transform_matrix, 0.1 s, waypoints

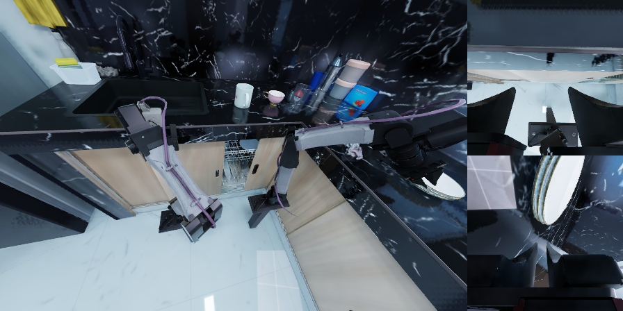R -188 -522 60, -26 -80 -54, -5 -55 84, 15. L 193 280 -69, 83 2 -56, 2 -100 1, 87. Camera -260 122 335, 65 -23 -72, -22 -97 11
right matrix: 0.963 -0.049 -0.264 -0.188 -0.247 -0.547 -0.800 -0.522 -0.105 0.836 -0.539 0.060; gripper: 0.015
left matrix: 0.562 0.025 0.827 0.193 0.019 -1.000 0.017 0.280 0.827 0.006 -0.562 -0.069; gripper: 0.087

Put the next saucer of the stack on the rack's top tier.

right matrix: 0.995 -0.056 -0.088 -0.160 -0.104 -0.542 -0.834 -0.542 -0.001 0.839 -0.545 0.044; gripper: 0.016
left matrix: 0.561 0.024 0.827 0.193 0.018 -1.000 0.017 0.280 0.828 0.005 -0.561 -0.068
